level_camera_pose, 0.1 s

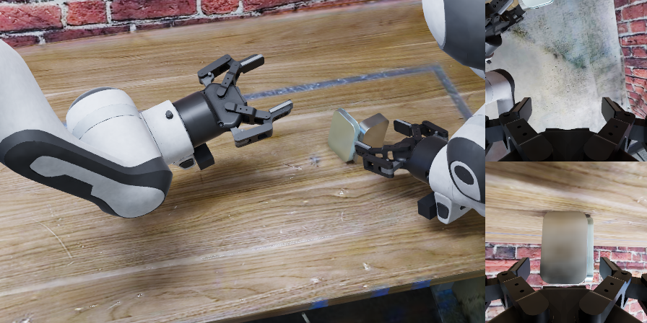R 237 786 764, -53 35 77, -82 0 -57, 85. L 47 635 732, 89 -19 42, -45 -25 85, 85. Camera 859, 0 74 67, 100 0 0
R559696441447535577418500443085 L512659433589481542455475585085

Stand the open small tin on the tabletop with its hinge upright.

R562692436447535577418500443085
